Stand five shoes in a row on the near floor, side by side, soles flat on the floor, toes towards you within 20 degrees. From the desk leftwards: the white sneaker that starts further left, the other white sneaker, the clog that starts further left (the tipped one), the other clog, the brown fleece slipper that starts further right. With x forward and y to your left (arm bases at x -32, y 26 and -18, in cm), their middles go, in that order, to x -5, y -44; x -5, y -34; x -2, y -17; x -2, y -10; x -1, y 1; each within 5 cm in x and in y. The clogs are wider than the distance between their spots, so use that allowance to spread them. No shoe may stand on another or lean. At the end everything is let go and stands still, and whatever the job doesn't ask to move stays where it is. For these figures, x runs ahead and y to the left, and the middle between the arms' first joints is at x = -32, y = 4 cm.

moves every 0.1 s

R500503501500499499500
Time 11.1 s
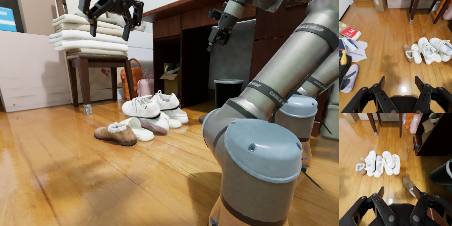C516 R555487477466588532567499574088 L462489372465588531567500574087

R501510505500498497500
R502522511499495493500
R504536518499492489500
R507551526497489485500
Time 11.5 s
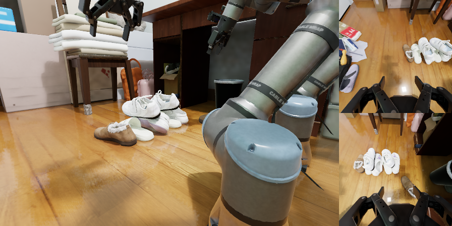C516 R556492479469590531564496577088 L462489372465588531567500574087

R512565532496486481500
R519578536493483479500
R527588538491480478500
R535597538488478479500
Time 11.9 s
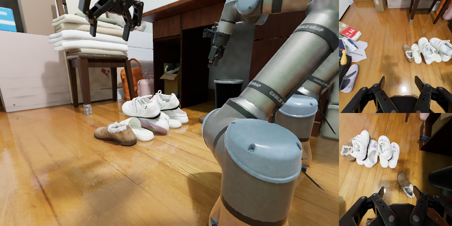C516 R560509488481595523552490585088 L462489372465588531567500574087

R543602535485477480500
R550604531483476483500
R555603525481477485500
R558599518481478489500
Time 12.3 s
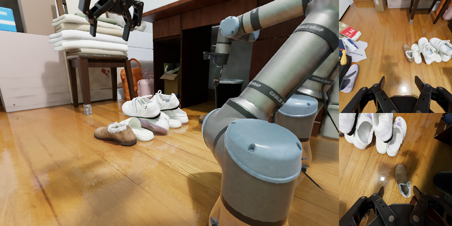C516 R571533496493599508533494594088 L462489372465588531567500574087

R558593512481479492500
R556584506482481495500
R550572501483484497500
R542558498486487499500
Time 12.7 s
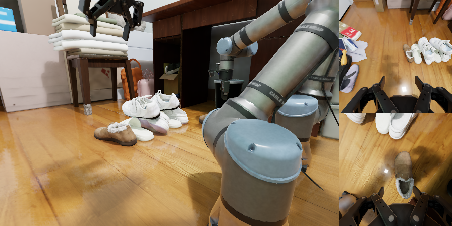C516 R584554498499600493518507598088 L462489372465588531567500574087

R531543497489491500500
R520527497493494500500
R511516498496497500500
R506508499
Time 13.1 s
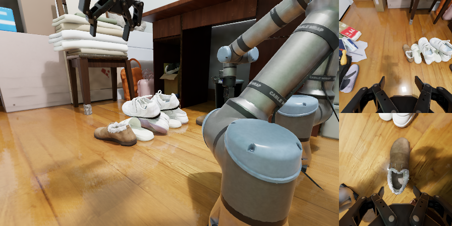C516 R590562497500599486512514598088 L462489372465588531567500574087

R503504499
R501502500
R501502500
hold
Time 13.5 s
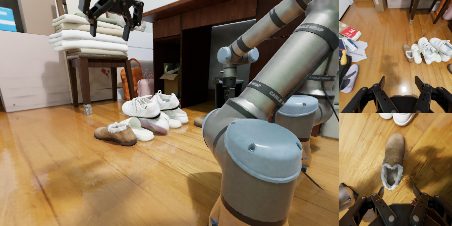C516 R590562497500599485511515598088 L462489372465588531567500574087

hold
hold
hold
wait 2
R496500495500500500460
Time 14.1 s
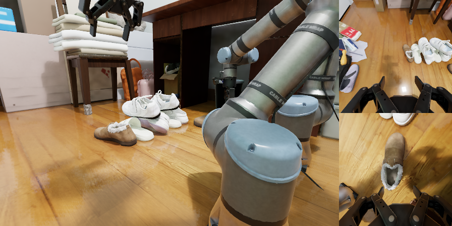C516 R590563497500599485511515598088 L462489372465588531567500574087

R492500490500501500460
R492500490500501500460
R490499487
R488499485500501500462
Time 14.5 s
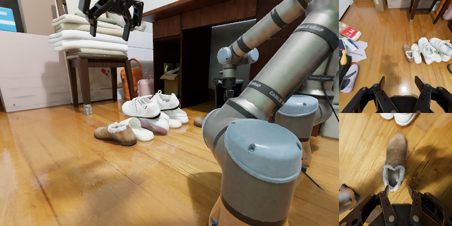C516 R589563495500599485512515598055 L462489372465588531567500574087

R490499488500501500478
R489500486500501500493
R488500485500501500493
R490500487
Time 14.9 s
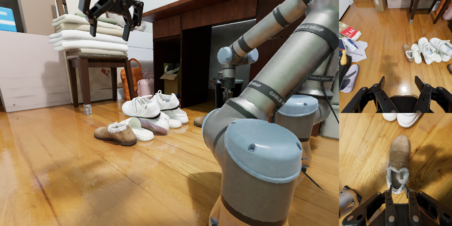C516 R586563492500599484513515598040 L462489372465588531567500574087

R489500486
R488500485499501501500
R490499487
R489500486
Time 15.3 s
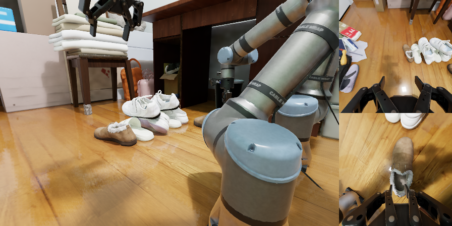C516 R584563488499599484514516598040 L462489372465588531567500574087

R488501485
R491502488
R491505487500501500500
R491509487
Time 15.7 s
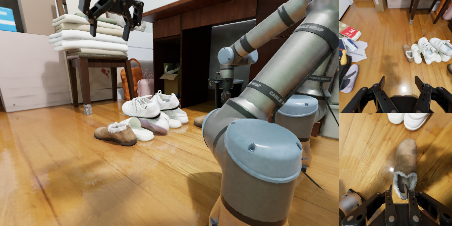C516 R581564485499599483514517598040 L462489372465588531567500574087

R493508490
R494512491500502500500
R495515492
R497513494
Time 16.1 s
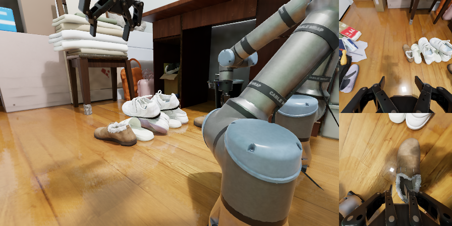C516 R580567483499599483515517597040 L462489372465588531567500574087

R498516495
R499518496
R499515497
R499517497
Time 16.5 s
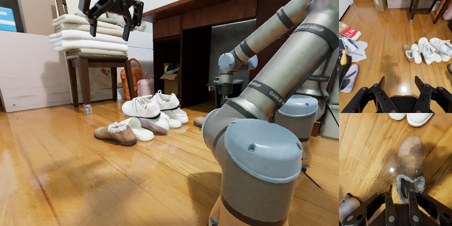C516 R580571482499599483516517597040 L462489372465588531567500574087

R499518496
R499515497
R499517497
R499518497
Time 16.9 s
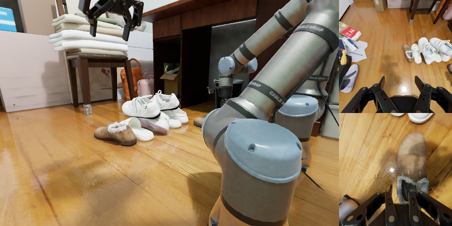C516 R579575481499599483516517597040 L462489372465588531567500574087

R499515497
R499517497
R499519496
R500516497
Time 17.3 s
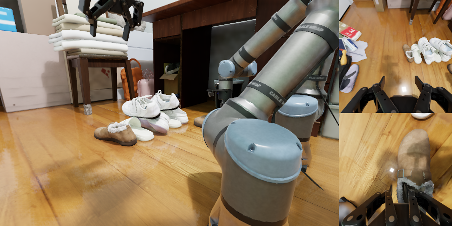C516 R579579480499599483516517597040 L462489372465588531567500574087

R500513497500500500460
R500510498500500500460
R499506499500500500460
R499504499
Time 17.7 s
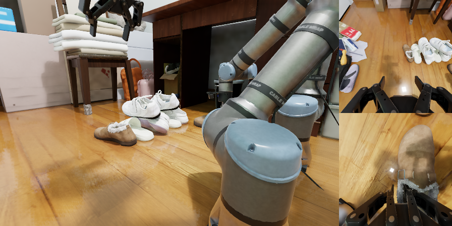C516 R579581480499599483516517597023 L462489372465588531567500574087

R499502500500500500470
R500501499500500500485
R500496499500500500487
R500490499500500500487
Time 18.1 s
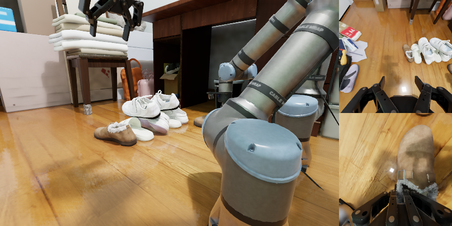C516 R579582480499599483516517597013 L462489372465588531567500574087

R500477499500500500487
R499464500
R498453501
R498446501
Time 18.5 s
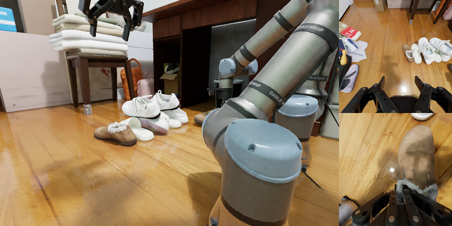C516 R580575480499599483516517597013 L462489372465588531567500574087

R499443501
R499441501
R499451500
R499461500
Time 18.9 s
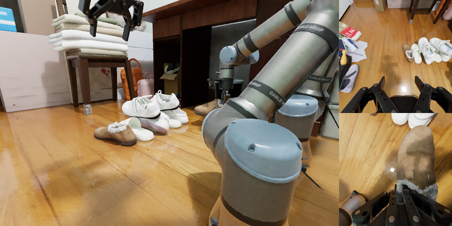C516 R579563480499599483516517597013 L462489372465588531567500574087

R500474500
R499484500
R499491500
R499495501
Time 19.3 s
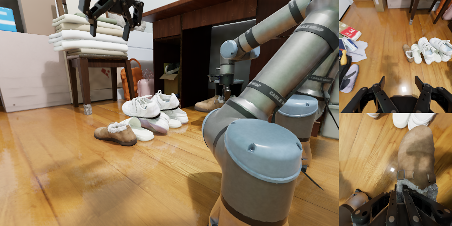C516 R580558480499599483516517597013 L462489372465588531567500574087

R499497501
R499497501
R499498500
hold
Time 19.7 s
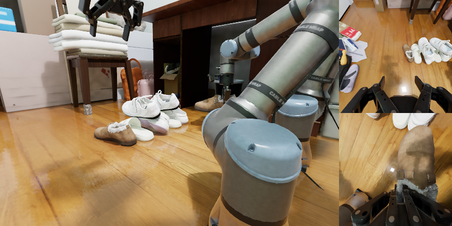C516 R579557480499599483516517597013 L462489372465588531567500574087

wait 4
R499501500500498500490
R495502499500494500490
R489504497501488500490
R481506495501480500490
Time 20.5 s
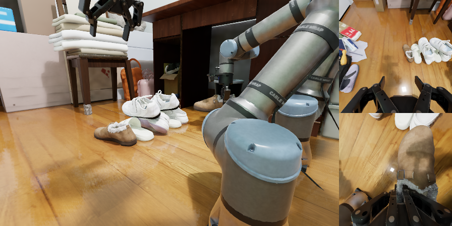C516 R578557479499599484512516598013 L462489372465588531567500574087

R473508492502472501490
R465510489502463501490
R457512485502456501490
R451514480503449501490
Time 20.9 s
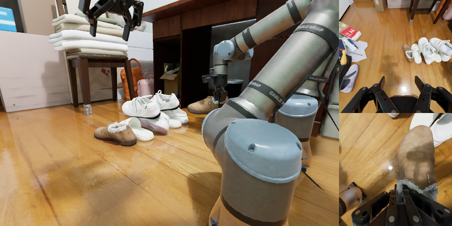C516 R570559477502599486484515598013 L462489372465588531567500574087

R446516475503443501490
R442517470503438501490
R439518465502433501490
R437518460502430501490
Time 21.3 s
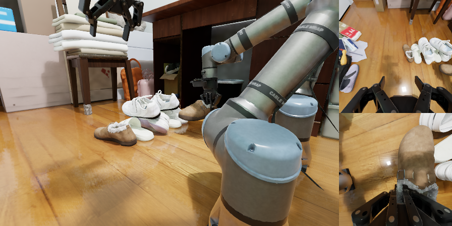C516 R556562470507599491438512578013 L462489372465588531567500574087

R437519455502428500490
R437519451502427500490
R439519447502426499490
R442518444502427499490
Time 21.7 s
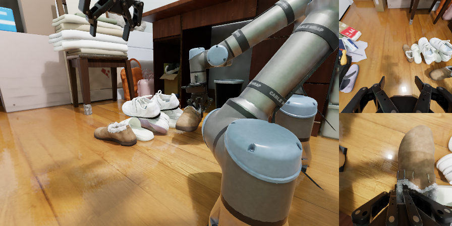C516 R541567459510599498405511529013 L462489372465588531567500574087

R446518441502428498490
R451517440502431498490
R456516441502435498490
R461515443502439497490
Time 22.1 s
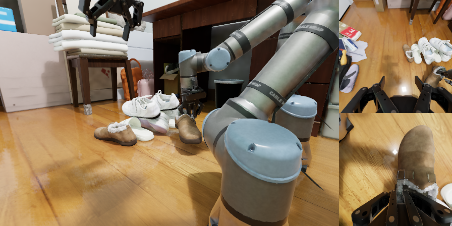C516 R528570445510599506405512471013 L462489372465588531567500574087

R467513446502445497490
R472512451502451497490
R478510457501459497490
R483508465501467498490
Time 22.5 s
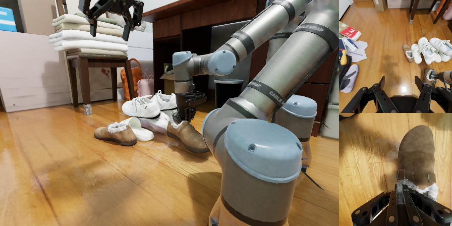C516 R521573433509599512425514435013 L462489372465588531567500574087

R488506475501476498490
R493505484501485499490
R496503491501491499490
R499503496500496499490
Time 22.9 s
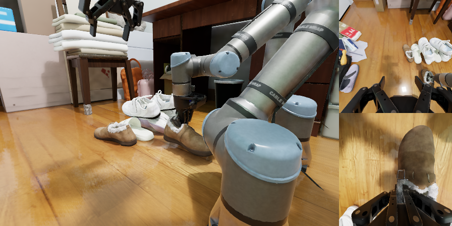C516 R518574428508599513437515424013 L462489372465588531567500574087

R500502499
hold
hold
hold
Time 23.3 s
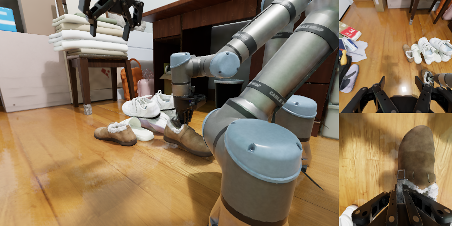C516 R519574428508599513438516423013 L462489372465588531567500574087

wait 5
R500506500500499501490
R500512500500499502490
R500512500
R501516500
R501518500499499502490
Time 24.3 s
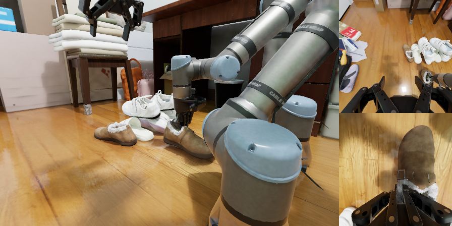C516 R518577428507599513438514423013 L462489372465588531567500574087

R501515499
R500513499499499501518
R501510499500499501518
R501507500500500500518
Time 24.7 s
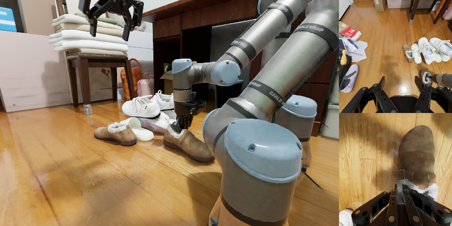C516 R518580427506599512438513423014 L462489372465588531567500574087

R501505500500500500518
R500493499500500500516
R499482498
R499467496
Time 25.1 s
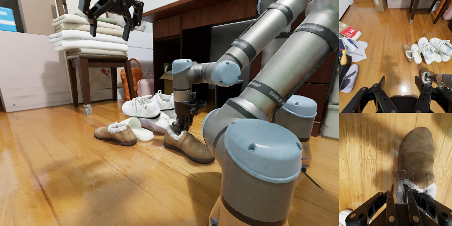C516 R519579427506599513438513423031 L462489372465588531567500574087

R497454494
R497442493500504500509
R498432494500508500509
R499426495500516500509
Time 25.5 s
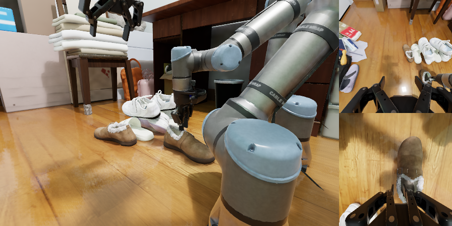C516 R518567426506599512436514425034 L462489372465588531567500574087

R500421497500523500509
R500433498500528500500
R501445499500531500500
R501464499500525500500
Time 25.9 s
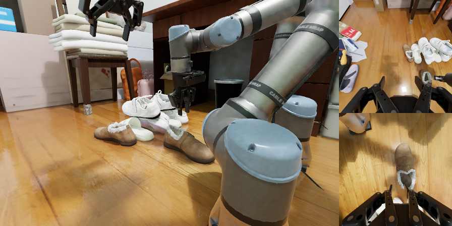C516 R518551426509599511421514440040 L462489372465588531567500574087

R501478500500517500500
R501488500500510501500
R500494500500505501500
R500497500
